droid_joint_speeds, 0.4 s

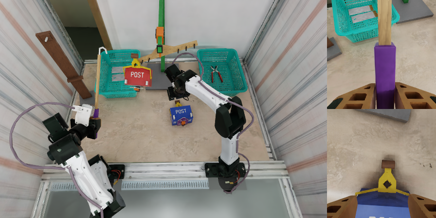R joints 36 111 97 -59 9 20, 375 -75 132, 33 4 -94, 23 -97 4, 51. L joints 35 33 60 -76 39 36, 167 292 269, 78 -21 -59, -27 -96 0, 16. Camera -172 -3 950, 49 0 -87, -1 -100 -1

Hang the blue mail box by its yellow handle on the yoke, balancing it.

[-0.04, 0.11, -0.13, 0.18, 0.00, 0.00, 0.44, 0.00, 0.00, 0.00, 0.00, 0.00, 0.00, 1.00]
